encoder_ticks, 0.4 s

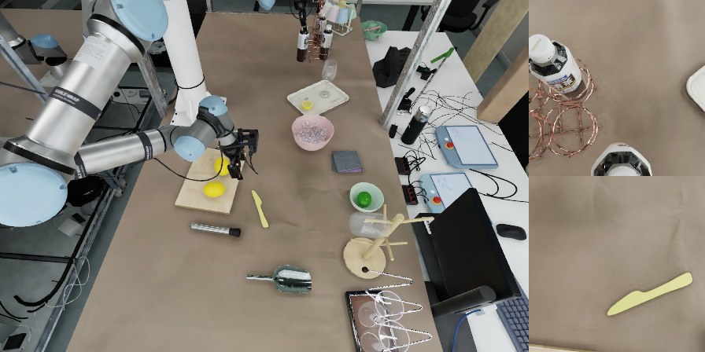R joints 40 -121 134 -59 106 62, 308 -520 205, 20 -1 -98, -2 -100 0, 88. L joints -62 -99 -113 -99 -117 -44, 556 477 244, 29 0 -96, -2 -100 -1, 33. Camera 442 -1123 1026, -5 58 -82, 100 7 -1
2508,674,3572,1379,3250,2758,88,1341,922,765,923,716,1545,33

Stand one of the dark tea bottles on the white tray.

2508,674,3572,1379,3250,2758,87,1413,769,763,1047,764,1484,12
